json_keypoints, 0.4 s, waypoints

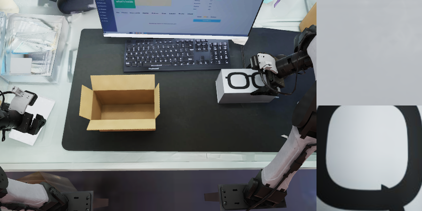R 368 -342 95, 0 64 -77, 100 -2 -2, 94. L 295 430 14, 33 -14 -93, -39 -92 0, 94. Camera 8 -2 865, 35 -2 -94, -5 -100 1
{"right": {"points": [367.9, -418.4, 187.5, 310.9, -340.7, 96.1, 424.8, -342.9, 94.2]}, "left": {"points": [254.9, 446.6, 126.3, 272.5, 377.4, 14.3, 316.5, 482.5, 14.2]}}

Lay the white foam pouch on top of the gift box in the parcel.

{"right": {"points": [366.9, -419.5, 192.8, 310.9, -340.7, 101.6, 424.9, -343.9, 100.2]}, "left": {"points": [252.2, 445.2, 119.7, 266.6, 374.9, 7.8, 309.8, 480.4, 5.2]}}
